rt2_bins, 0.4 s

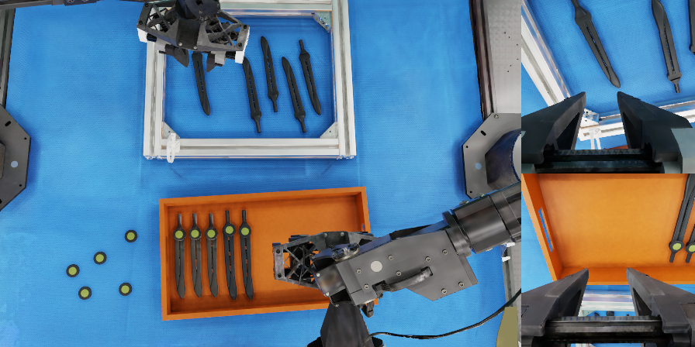R -143 -101 122, 12 -1 -99, -6 100 -2, 38. L 153 87 102, -7 1 -100, -21 -98 0, 29. Camera -162 16 787, 19 -4 -98, 1 -100 4

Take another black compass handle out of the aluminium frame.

0 128 128 128 128 128 128 107 147 134 106 130 138 169 145
